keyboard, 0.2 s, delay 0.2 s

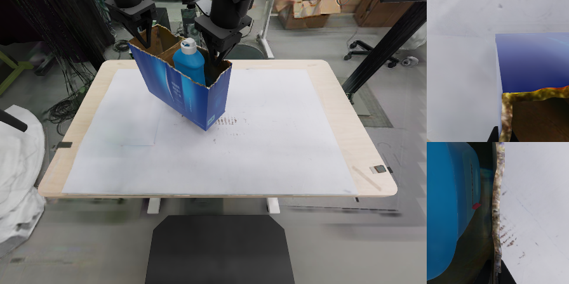R 7 236 357, -17 98 10, 63 3 78, 3. L -180 244 446, 5 100 4, 77 -1 -64, 4. Base. Camera 434, 0 87 50, 100 0 0

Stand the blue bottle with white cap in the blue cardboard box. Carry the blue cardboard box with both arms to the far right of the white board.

R> d26 w10 q4 x3 L> d21 r1 s3 q4 x4
